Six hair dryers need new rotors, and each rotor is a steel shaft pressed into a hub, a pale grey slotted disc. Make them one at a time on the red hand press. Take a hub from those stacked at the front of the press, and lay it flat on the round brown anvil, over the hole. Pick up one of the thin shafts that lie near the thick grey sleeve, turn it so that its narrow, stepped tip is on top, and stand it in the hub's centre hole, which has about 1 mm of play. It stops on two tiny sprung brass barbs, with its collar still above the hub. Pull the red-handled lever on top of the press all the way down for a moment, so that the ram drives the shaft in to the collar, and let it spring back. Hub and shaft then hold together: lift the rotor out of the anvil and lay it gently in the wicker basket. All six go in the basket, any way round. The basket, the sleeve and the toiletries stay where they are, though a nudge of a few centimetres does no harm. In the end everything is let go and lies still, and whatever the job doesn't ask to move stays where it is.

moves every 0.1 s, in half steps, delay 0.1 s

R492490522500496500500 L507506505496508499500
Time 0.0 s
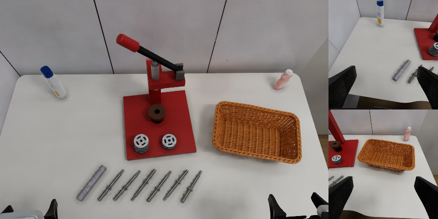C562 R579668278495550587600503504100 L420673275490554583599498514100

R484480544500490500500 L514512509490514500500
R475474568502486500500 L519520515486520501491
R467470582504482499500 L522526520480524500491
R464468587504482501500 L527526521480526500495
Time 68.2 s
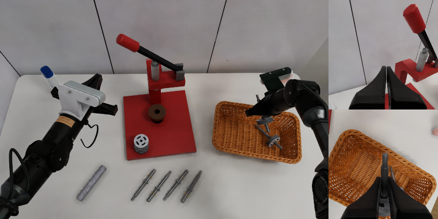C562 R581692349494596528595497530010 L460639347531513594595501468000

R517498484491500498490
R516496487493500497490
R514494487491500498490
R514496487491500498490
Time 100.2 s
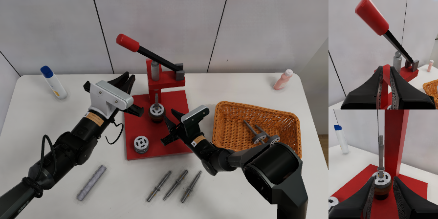C562 R504701352442519579581502559029 L480640349547505588588501453011

R509502494495500495500 L511414506513500493500
R507502496 L509436504509500496500
R506502497 L511434504509500496495
R505502495497500494500 L512428508509500494495
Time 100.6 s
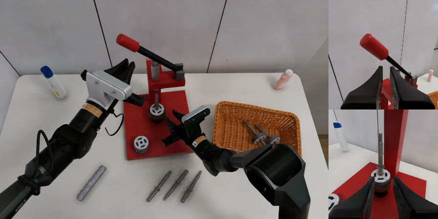C562 R505701351442522579581502559029 L481628351547497588588501453009

R507502495497500494500 L514416509513500493500
R506500497 L512440508507500496500
R507500496497500494500 L525464532504500499496
R509502494497500494500 L539482555500500500500
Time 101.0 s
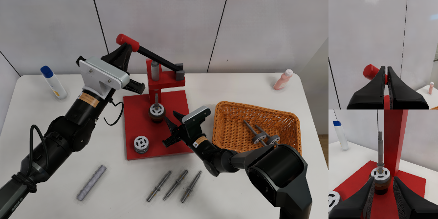C562 R506701350443524578581502559029 L481614352546488588589500454001

R509502494497500494500 L546486568
R509502494495498495500 L515518554494496503500
R509502494495498493500 L483550536491492506500
R507502495497500494500 L470556524491492506500
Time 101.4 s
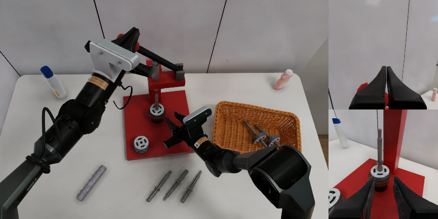C562 R507702349443526578581502559029 L485613360545487589589500455000

R507504495495500495500 L460566516489490506500
R509504494495500495500 L447578512485488507500
R509502494495500495500 L443584513483488507500
R509502494497500494505 L446592515481488508500
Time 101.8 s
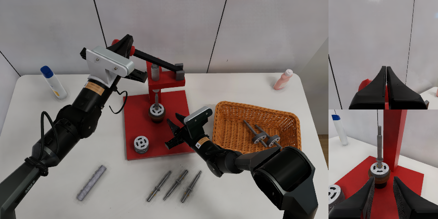C562 R508702349443529577581502559029 L480619360542490590591501458000

R509502494497500494505 L448598514479488508500
R507502495497500494500 L454594513479488506500
R509502494495500495500 L458602512479490506500
R509502494495500495500 L462606514479490506500
